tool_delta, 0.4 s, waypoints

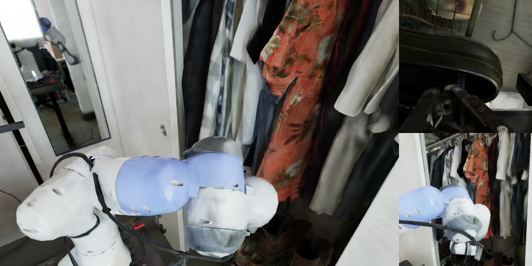R 147 901 659, -9 98 18, -64 8 -76, 64. Camera 737, 0 54 84, 100 0 0

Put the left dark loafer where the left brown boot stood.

R497497508501498503441
